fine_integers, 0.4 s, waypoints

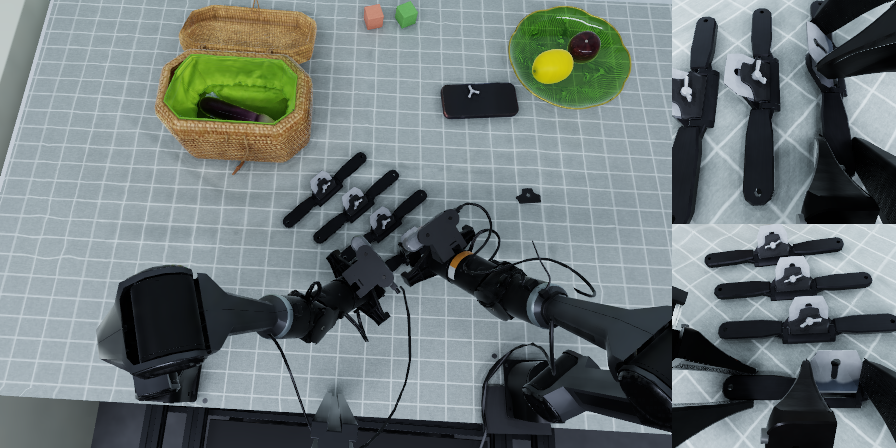R 234 -100 45, 52 45 -73, 64 -77 -1, 44. L 174 -37 16, 45 -52 -73, -76 -65 0, 24. Camera -4 32 878, 30 1 -95, 5 -100 0
23414,-9952,4474,-25358,-9168,-10027,4387,17380,-3728,1626,24191,-11177,9615,2359

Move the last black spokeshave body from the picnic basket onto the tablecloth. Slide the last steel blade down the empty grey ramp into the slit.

24154,-9587,3907,-25416,-9170,-9903,3930,17367,-3737,1625,24192,-11169,9612,96
